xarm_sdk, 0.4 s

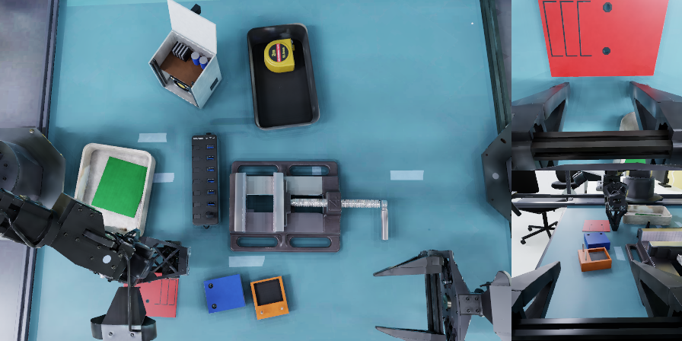R -200 -169 109, 1 100 -3, 100 -1 1, 70. L -134 208 13, 1 1 -100, 5 100 1, 57. Camera -152 4 806, 22 3 -98, 0 -100 -3
right.set_servo_cartesian([-200.1, -169.3, 109.2, 162.1, -88.0, 107.1])
right.set_gripper_position(846)
left.set_servo_cartesian([-134.2, 207.8, 13.0, 179.5, 0.4, 177.3])
left.set_gripper_position(689)

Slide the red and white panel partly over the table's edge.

right.set_servo_cartesian([-199.8, -169.2, 109.1, 161.0, -88.0, 108.2])
right.set_gripper_position(850)
left.set_servo_cartesian([-152.6, 217.7, 11.8, 179.6, 0.1, 186.9])
left.set_gripper_position(702)
